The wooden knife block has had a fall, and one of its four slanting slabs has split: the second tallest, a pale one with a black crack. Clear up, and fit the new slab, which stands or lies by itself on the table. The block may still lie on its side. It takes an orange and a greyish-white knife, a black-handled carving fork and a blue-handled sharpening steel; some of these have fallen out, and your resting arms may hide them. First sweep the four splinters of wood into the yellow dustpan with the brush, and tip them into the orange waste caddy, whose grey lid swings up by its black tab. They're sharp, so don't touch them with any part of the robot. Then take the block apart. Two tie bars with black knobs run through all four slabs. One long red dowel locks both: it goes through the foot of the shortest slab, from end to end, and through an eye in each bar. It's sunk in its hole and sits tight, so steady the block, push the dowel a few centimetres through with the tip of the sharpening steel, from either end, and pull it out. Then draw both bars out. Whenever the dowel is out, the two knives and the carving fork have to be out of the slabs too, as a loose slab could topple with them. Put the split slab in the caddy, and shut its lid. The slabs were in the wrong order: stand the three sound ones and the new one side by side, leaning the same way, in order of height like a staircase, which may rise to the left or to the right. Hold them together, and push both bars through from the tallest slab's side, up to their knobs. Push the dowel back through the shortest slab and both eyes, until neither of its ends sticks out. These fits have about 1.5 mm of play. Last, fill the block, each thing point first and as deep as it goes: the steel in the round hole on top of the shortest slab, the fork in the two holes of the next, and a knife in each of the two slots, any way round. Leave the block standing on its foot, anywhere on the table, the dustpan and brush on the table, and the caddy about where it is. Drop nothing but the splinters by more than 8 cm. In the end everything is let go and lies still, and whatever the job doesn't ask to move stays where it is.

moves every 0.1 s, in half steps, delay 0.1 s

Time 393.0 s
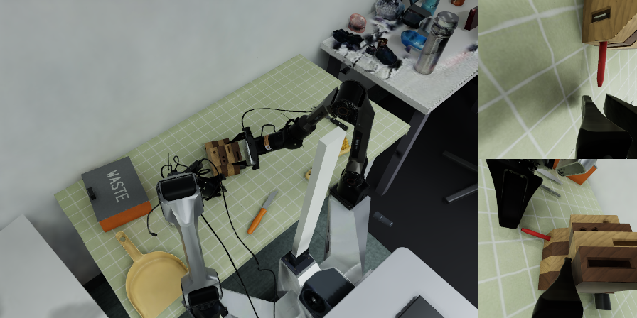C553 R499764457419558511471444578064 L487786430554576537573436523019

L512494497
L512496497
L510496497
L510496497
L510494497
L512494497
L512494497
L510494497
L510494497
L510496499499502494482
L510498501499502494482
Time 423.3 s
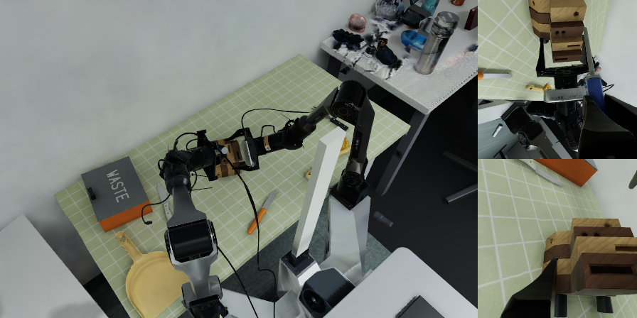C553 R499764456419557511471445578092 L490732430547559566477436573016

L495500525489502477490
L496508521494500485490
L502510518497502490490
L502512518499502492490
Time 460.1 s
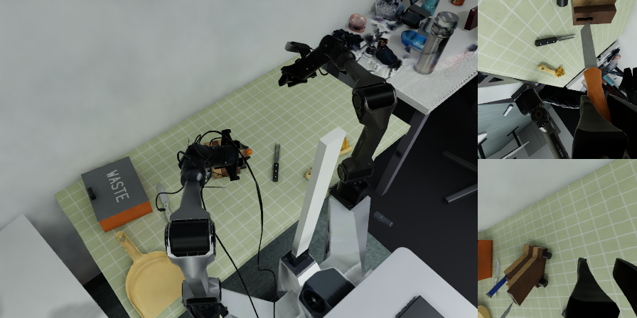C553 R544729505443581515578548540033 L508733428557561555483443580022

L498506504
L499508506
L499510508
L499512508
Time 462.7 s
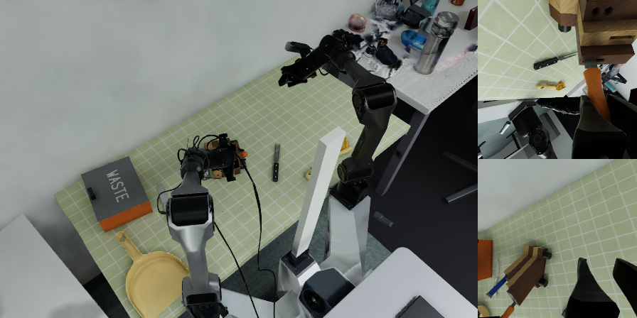C553 R544729505443581515578548540033 L506749438557561555483443581022

L495504509
L497500506
L497498504
L497498504
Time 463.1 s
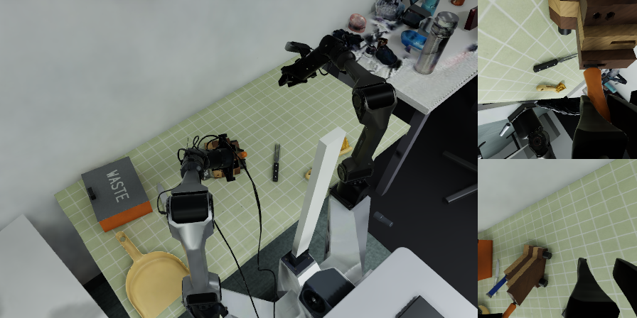C553 R544729505443581515578548540033 L505751439557561555483443581022

L497496504
L497496504
L498496504
L498496504
L498496504
L498496504
L498496504
L498496504
L498496502
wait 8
L500500500500502502514
L500500500500502502513
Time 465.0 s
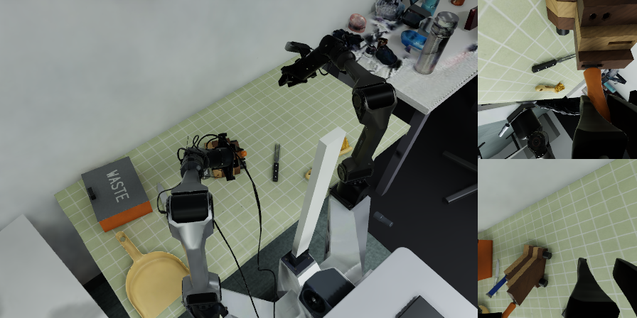C553 R544729505443581515578548540033 L505750440556561556483443580025

L500500498500500502509
hold
L502502498
L503502496
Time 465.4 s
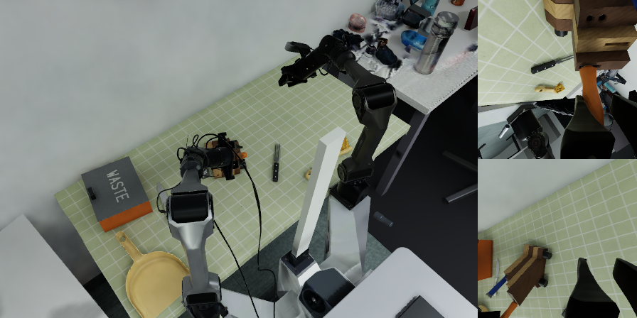C553 R544729505443581515578548540033 L505750440556561556483442580034

L503502496
L503502496
L503502496
L503502496
L503502496
L502502496
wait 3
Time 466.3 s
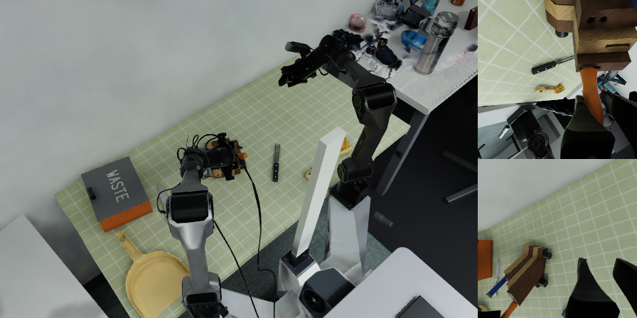C553 R544729505443581515578548540033 L505751440556562556483443580034

hold
L486484484500502500509
L468466470500500500509
L454468457501504510500
L450480452500510520500
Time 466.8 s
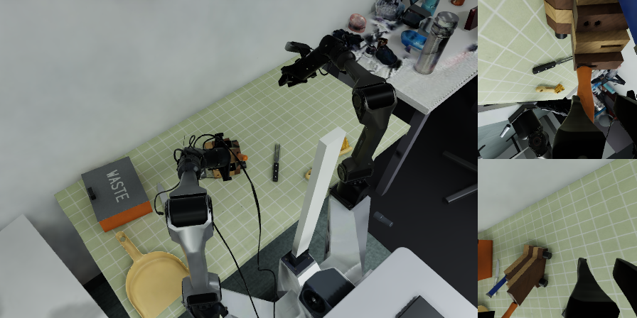C553 R544729505443581515578548540033 L501748438555562557483442580042

L450502454502516532500
L450516456503518540500
L451524460503518544500
L449528462504520546500
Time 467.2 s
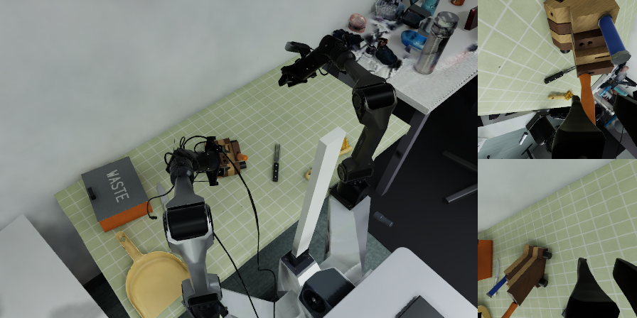C553 R544729505443581515578548540033 L491748430546571554501439579042

L447530464506520548500
L444530467506518550500
L444530467506518550500
L442530469506518550500
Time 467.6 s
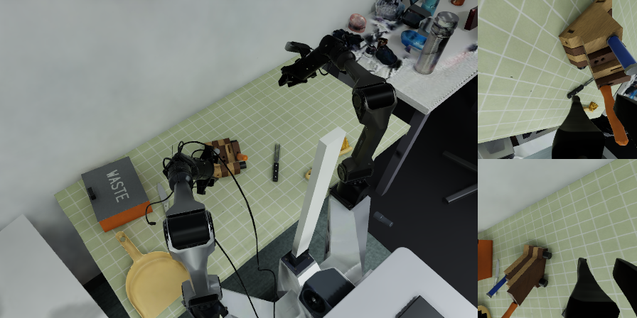C553 R544729505443581515578548540033 L483752425534579551522441577042

L442532469508518549500
L442534469508518549500
L442534469508518549500
L442536471508520549500
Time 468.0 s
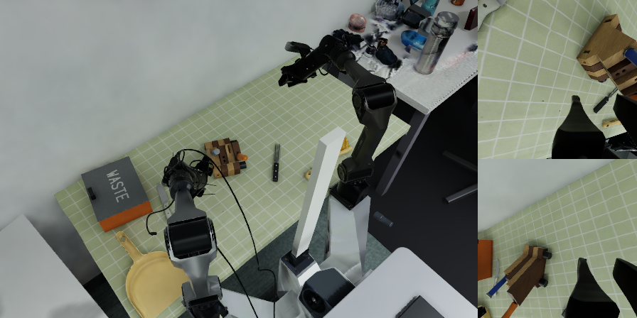C553 R544729505443581515578548540033 L473758418515584551547448571042

L440538471508520549500
L440538471508520549500
L440540473508518551500
L442540473508518551500
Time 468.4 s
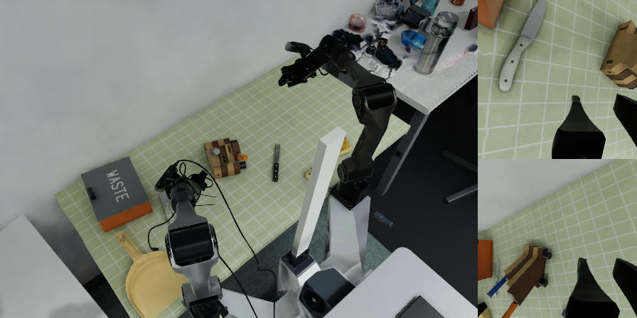C553 R544729505443581515578548540033 L464764413501585553564459565042

L442542473508520549500
L443542475508520549500
L445540477508518547500
L451536482507516541500
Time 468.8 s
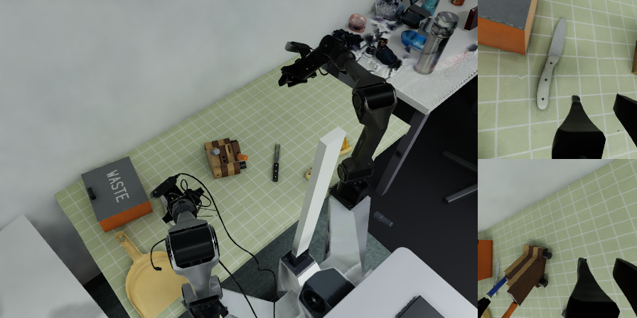C553 R544729505443581515578548540033 L455770408484581557578475557042

L462534485502514536500
L475524491501508524500
L479520491500504518500
L479520491502502516500
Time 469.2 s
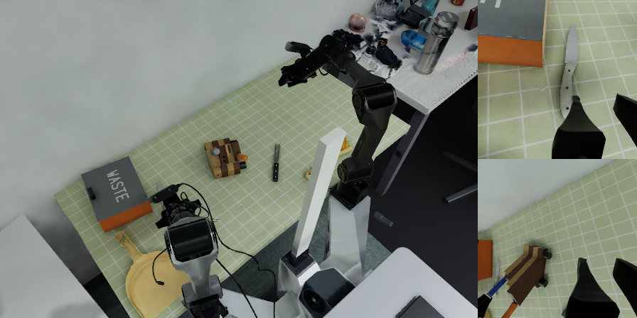C553 R544729505443581515578548540033 L449774406475575561586489549042

L481522490500504514500
L483520492500506514500
L485518494499506512500
L487518494501504512500
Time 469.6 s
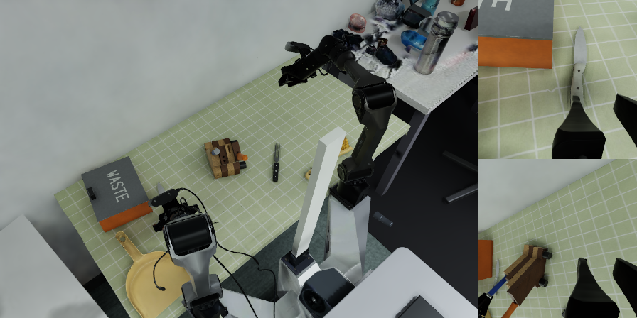C553 R544729505443581515578548540033 L446776404470572562588496548042

L487518494501504512500
L489516493499504510500
L491512495499504506500
L496508498
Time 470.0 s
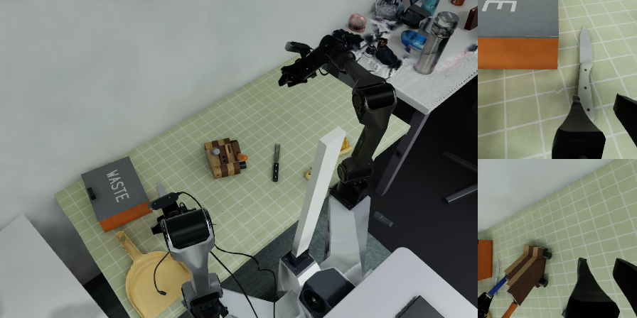C553 R544729505443581515578548540033 L444778403467570564588499547042

L498508498
L500508498
L500508498
L500508498
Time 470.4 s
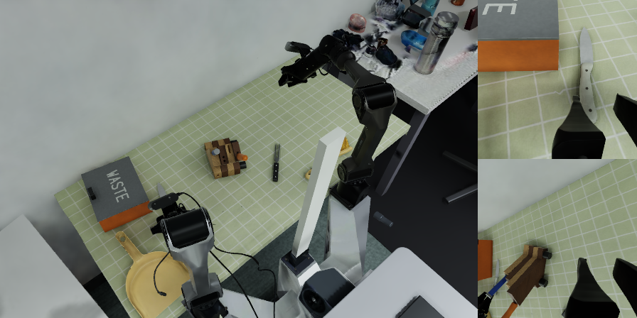C553 R544729505443581515578548540033 L444777403467570564589500545042

L500508498
L500508498
L500508498
L500508498
L500506500
hold
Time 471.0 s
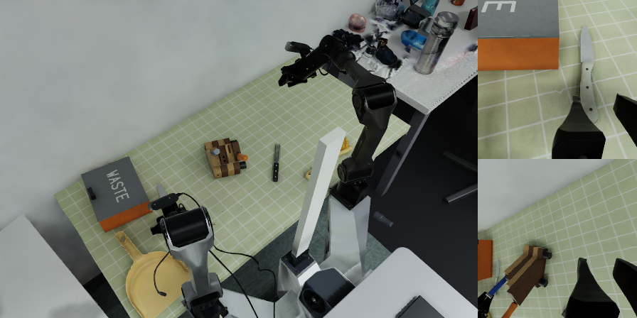C553 R544729505443581515578548540033 L444778403467570563589500545042

hold
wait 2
L495512511
L492522519
L489522526502498502500
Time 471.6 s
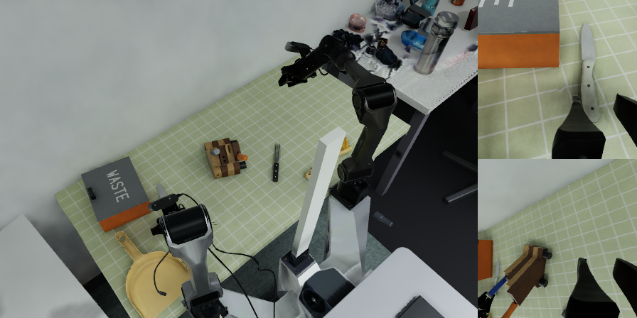C553 R544729505443581515578548540033 L444781403468571562589501545042

L489514526
L491508523
L491508521
L492508519
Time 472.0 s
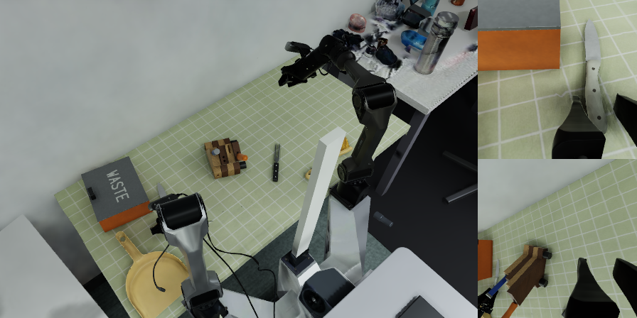C553 R544729505443581515578548540033 L443784406467571562589502546042

L492508519
L492506519
L492506519
L496502515
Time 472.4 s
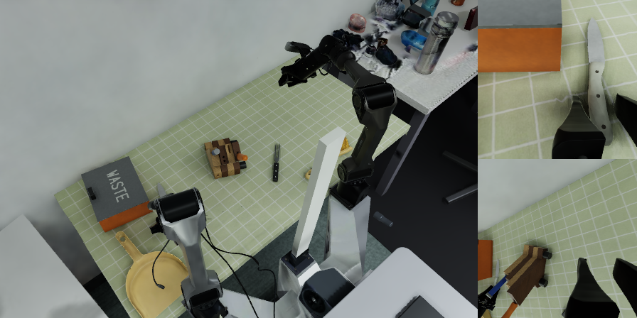C553 R544729505443581515578548540033 L442786408466571562589501546042

L497498510
L497496508
L499496508
L499496508
L499496506
L497496506
L497496506
L499496506
L499496506
L499496506
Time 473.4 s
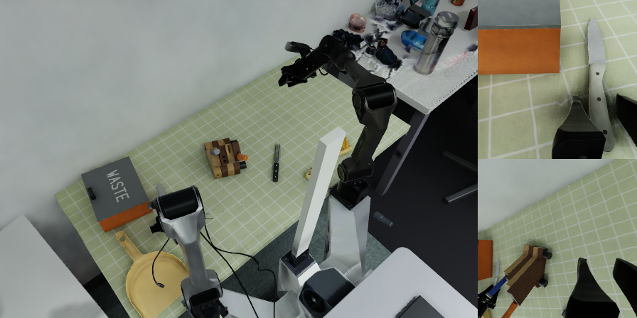C553 R544729505443581515578548540033 L441786408466570562589501546042

L499496506
L499496506
L499496506502500500467
L499496506502500500467
L498496504502500500481
L500498504502500500492
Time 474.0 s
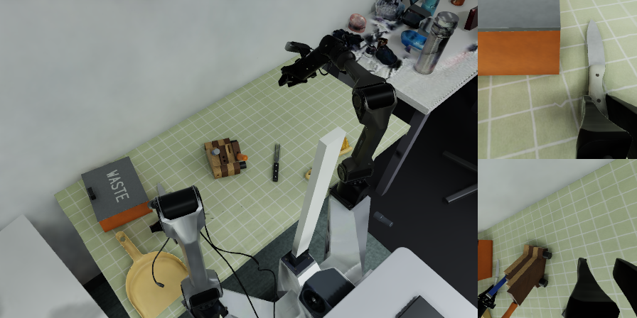C553 R544729505443581515578548540033 L441786409466570563589501546019

L500498502502500500492
L498498502502500500492
hold
hold
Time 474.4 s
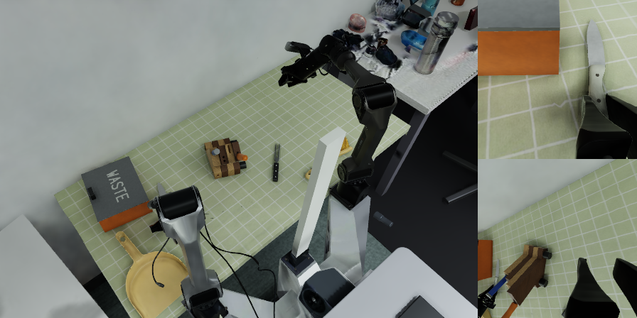C553 R544729505443581515578548540033 L441786409467570563589501546019

hold
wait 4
L498470504
L497442508502500502490
L488414538514494498490
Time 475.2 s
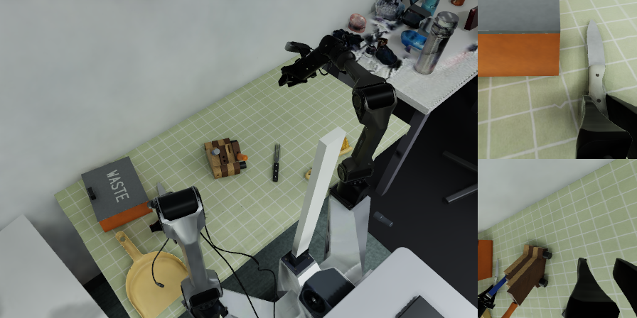C553 R544729505443581515578548540033 L441784409467570564589500546019

L482402565523488493490
L485404574528480482490
L492408569527476473490
L507418560524476465490
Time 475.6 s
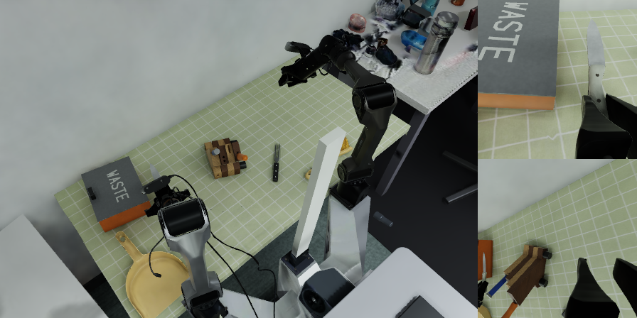C553 R544729505443581515578548540033 L438770419465563569585491552019

L518424550521476461490
L528428545521478457490
L533430540519480455490
L541432537518484453490
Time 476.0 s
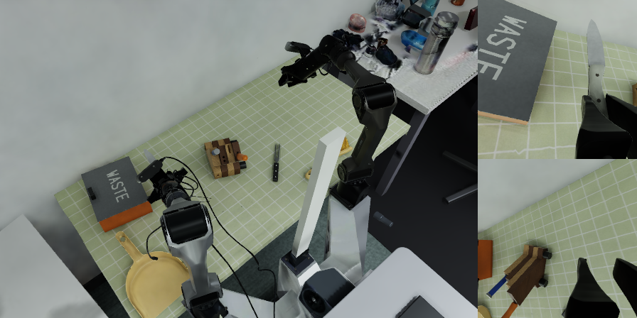C553 R544729505443581515578548540033 L440759428468562572572466561019

L547432535517486454490
L554434530516488452490
L558434527514490450490
L563434523512492450490
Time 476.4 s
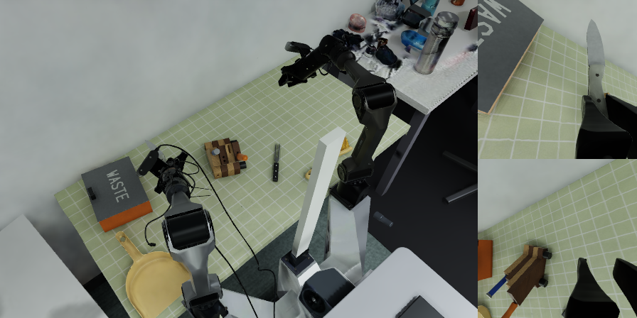C553 R544729505443581515578548540033 L447751433477563575555445563019

L567434520510494450490
L572436515508496449490
L576436513508498449490
L582434508506500449490
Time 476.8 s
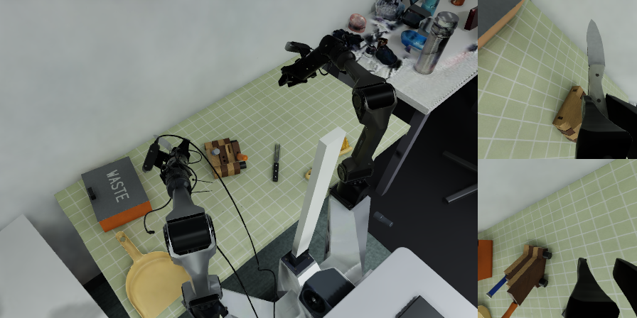C553 R544729505443581515578548540033 L456743437490564576535430563019

L585434506506502449490
L589434499502504447490
L590434495502506447490
L594436491500508448490
